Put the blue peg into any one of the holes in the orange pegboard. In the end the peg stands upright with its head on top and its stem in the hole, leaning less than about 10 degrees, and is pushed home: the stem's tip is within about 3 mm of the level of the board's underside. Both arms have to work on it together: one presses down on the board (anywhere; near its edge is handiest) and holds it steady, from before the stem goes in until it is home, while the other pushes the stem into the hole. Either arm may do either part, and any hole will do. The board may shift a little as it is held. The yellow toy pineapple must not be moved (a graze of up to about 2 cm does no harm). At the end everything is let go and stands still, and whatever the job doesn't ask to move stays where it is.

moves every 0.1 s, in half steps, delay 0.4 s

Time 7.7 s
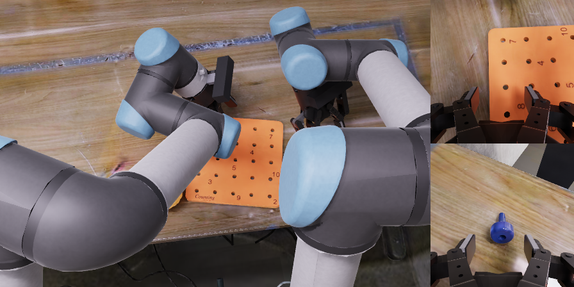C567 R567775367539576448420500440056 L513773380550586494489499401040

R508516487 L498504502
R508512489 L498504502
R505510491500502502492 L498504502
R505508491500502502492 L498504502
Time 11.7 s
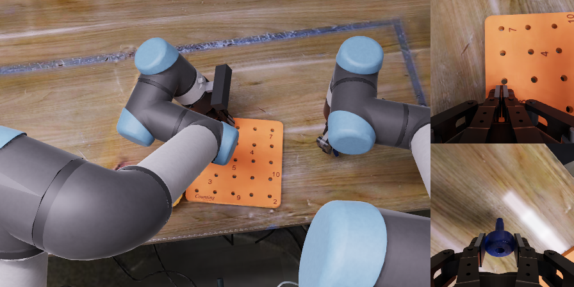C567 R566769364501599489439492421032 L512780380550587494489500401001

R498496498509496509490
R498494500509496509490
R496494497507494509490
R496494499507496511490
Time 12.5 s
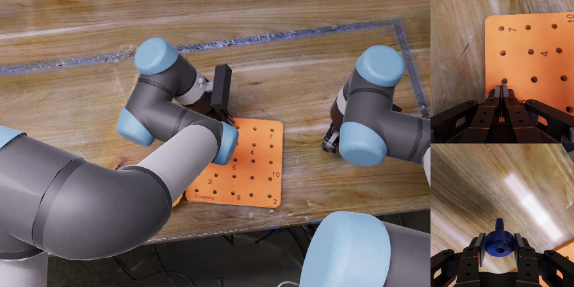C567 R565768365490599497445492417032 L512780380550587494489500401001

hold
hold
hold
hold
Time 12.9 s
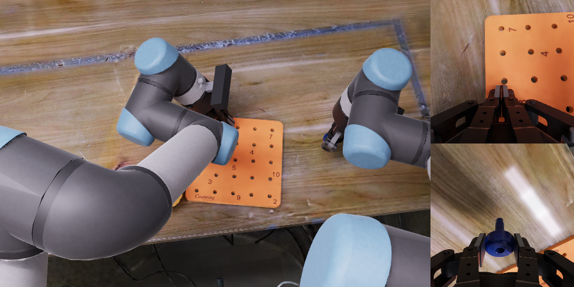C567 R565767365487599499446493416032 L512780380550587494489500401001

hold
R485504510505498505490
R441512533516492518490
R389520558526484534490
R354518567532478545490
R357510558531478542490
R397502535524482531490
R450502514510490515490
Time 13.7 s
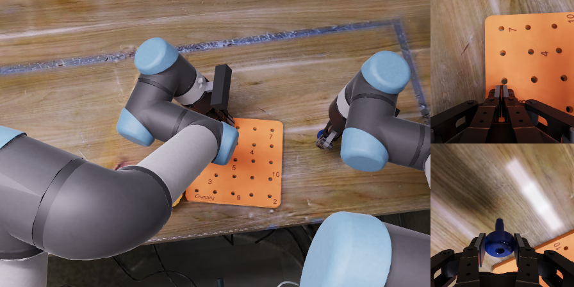C567 R556769370478597507450495413032 L512780380550587494489500401001

R486504500
R496504497
hold
hold
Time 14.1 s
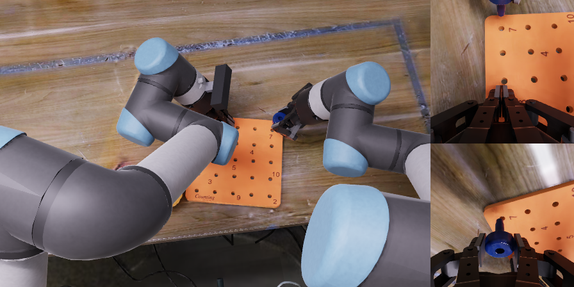C567 R537769378457588518461500408032 L512780380550587494489500401001

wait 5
R498504502
R498506502
R496506501
R496504499
R496504499
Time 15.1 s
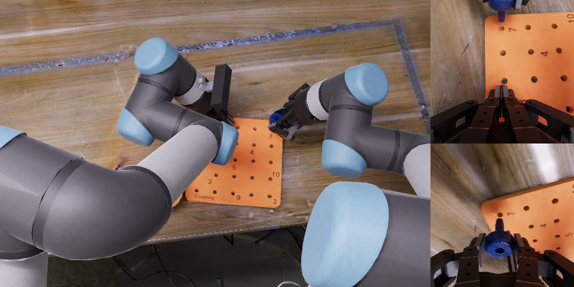C567 R536770377456588517461499408032 L512780380550587494489500401001

R498506500
R500508500
R500508498
R500506498
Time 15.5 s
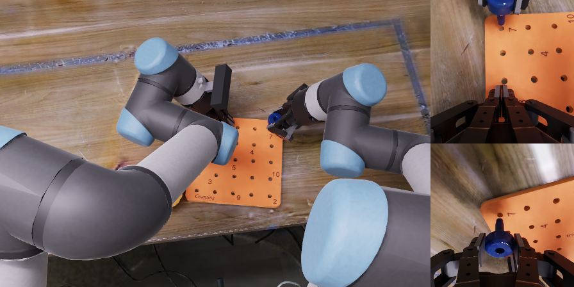C567 R536771378456588517461499408032 L512780380550587494489500401001

R500506498
R500506498
R500508498
R500508498
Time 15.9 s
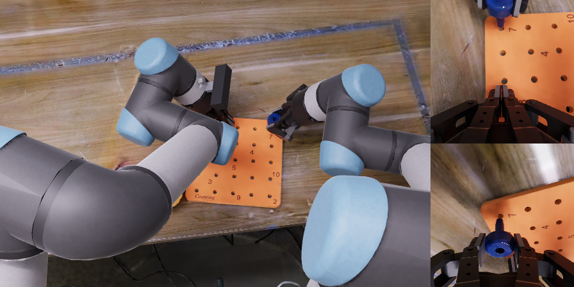C567 R535772378456588517461499408032 L512780380550587494489500401001

R500508498
R501506496
R499506496
R499506496
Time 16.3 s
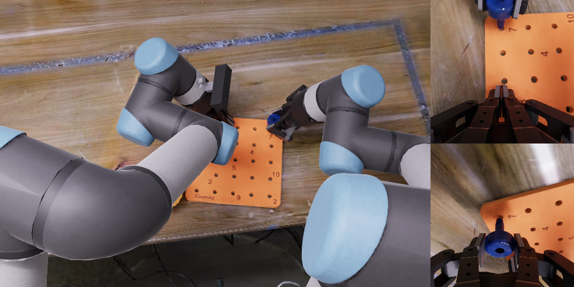C567 R536772378456588518461499408032 L512780380550587494489500401001

R500504498
R500504498
hold
hold
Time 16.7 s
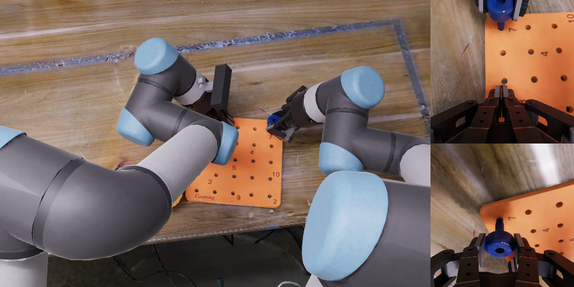C567 R535773378456588518461499408032 L512780380550587494489500401001

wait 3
R500504498
R502504498
R502504498
R502504500
R500504500
hold
hold
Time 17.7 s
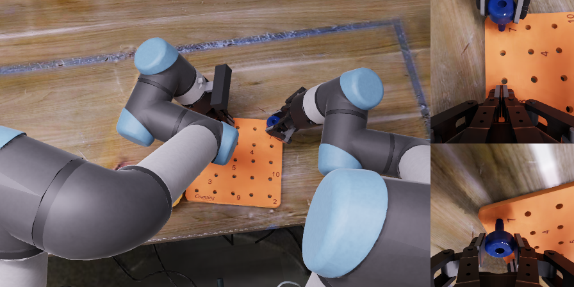C567 R535774378456588517461499408032 L512780380550587494489500401001

hold
hold
R500502500
R500504500
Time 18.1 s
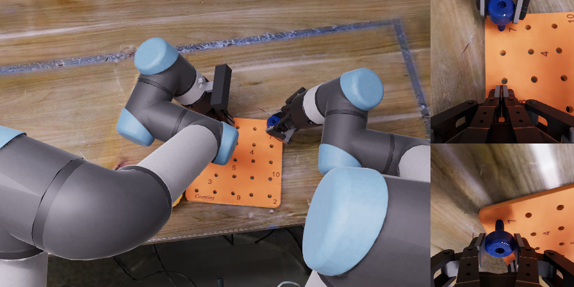C567 R535774378456588517461499408032 L512780380550587494489500401001

R500506500
R500506500
R500506500
R500504498
R500504498
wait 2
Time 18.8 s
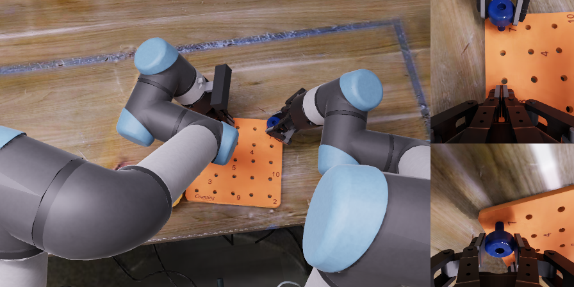C567 R535775378456588517461499408032 L512780380550587494489500401001

hold
hold
R500502500500502500530
R500502500500502500530
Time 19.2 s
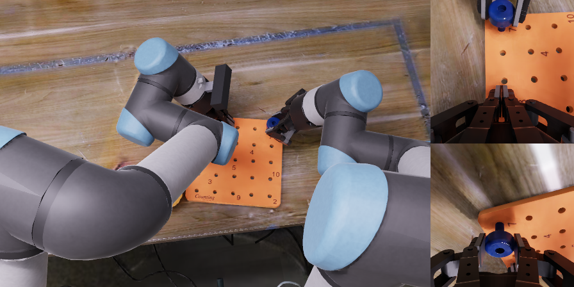C567 R535776378456588518461499408032 L512780380550587494489500401001

R500502500500500500530
R500500498500500500523
R500500500500500500511
hold
hold
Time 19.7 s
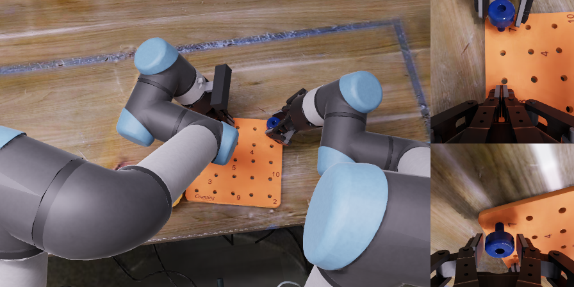C567 R535776378456588518461499408051 L512780380550587494489500401001

R500496502
R500496502
R500496502
R500496502
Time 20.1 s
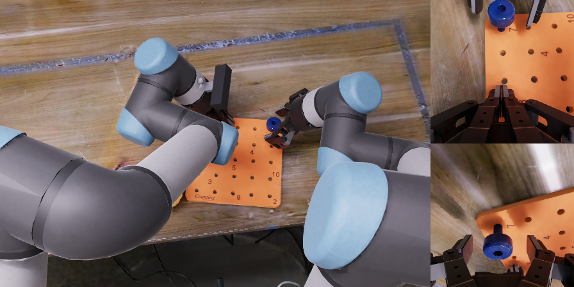C567 R535776377456588518461499408062 L512780380550587494489500401001

R500496502
R500496502 L500498498
R500496502 L500494498
R502488502500500500523 L500486500
R504480501500500500523 L500478500
R506474499500500500522 L500470500500500500540
R506474499502500500510 L500466502502500498540
R508474501 L500464502502500498540
R508474501 L497464504502500498540
R508474499 L498464502500500500540
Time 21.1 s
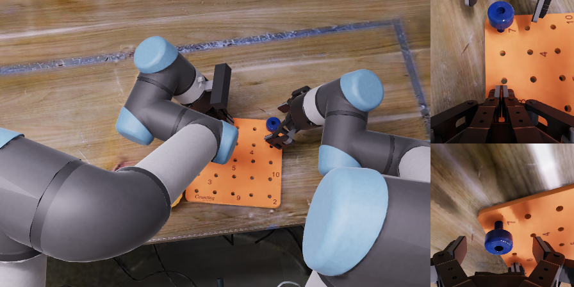C567 R536774377456588517461499408085 L511778379549587494489499401003

R506474499 L496464503502500500540
R506472499 L497464504502500498536
R506472501 L496464503502500498524
R506482501 L498474502500502498512
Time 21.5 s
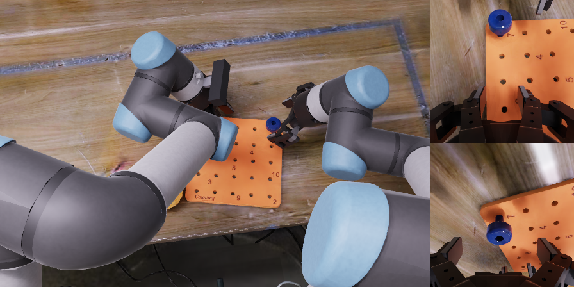C567 R537769377456588518461499408085 L510774379549587494489499401049

R504492503 L502480502
L504488503
L504490503
L504490503
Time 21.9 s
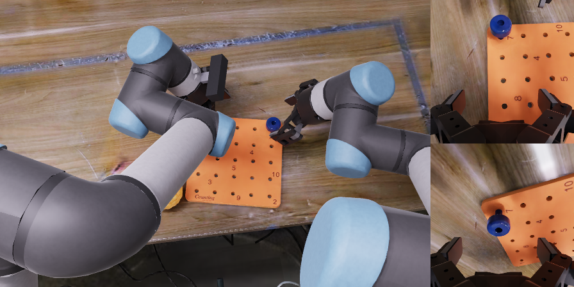C567 R538765376456588518461499408085 L509770380549587494489499401085

L504490503
L504490501
L504490501
L504490501
L504490503
L504490503
L504494501
L502494500
L502494500
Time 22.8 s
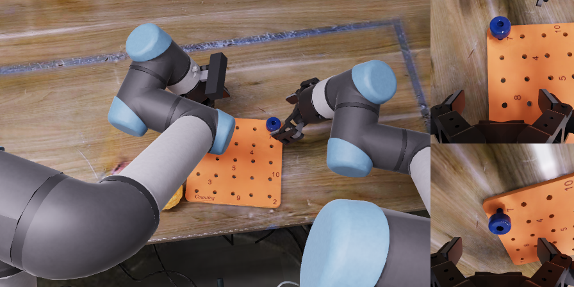C567 R538765376456588518461499408085 L509769380550587494489499401085

L502494500
L504494501
L504494501
L502494500
L502496500
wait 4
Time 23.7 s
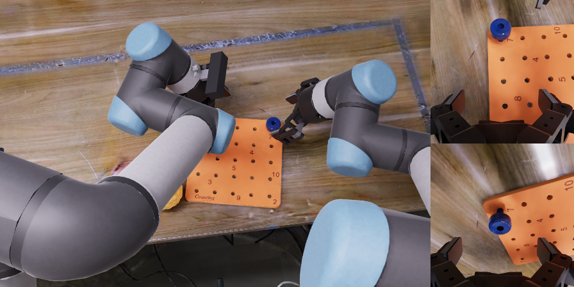C567 R538765376456588518461499408085 L509768380550587494488500401085

hold
hold
hold
hold
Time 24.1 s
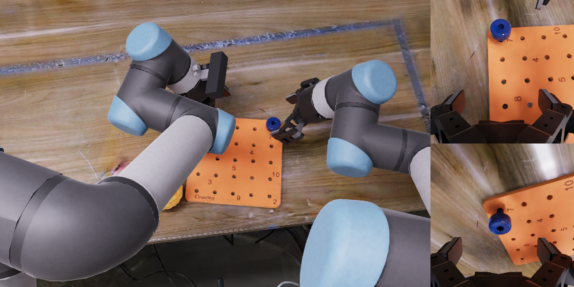C567 R538765376456588518461499408085 L509768380550587494488500401085

hold
hold
hold
hold
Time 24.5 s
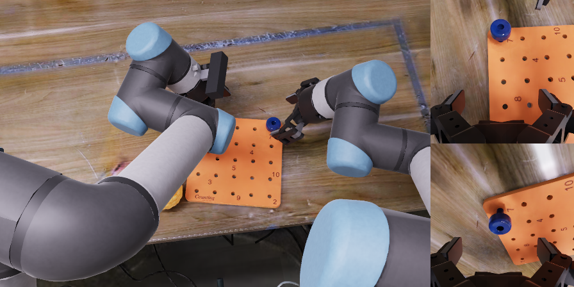C567 R538765376456588518461499408085 L510768380550586494488500401085

hold
hold
hold
hold
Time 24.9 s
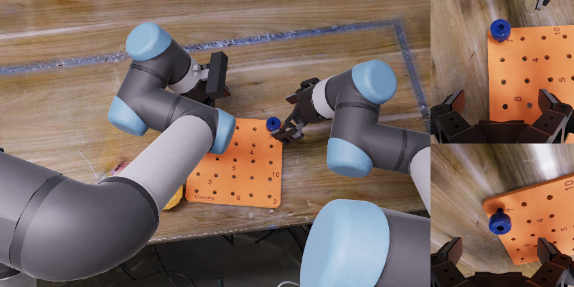C567 R538765376456588518461499408085 L510768380550586494488500401085

done
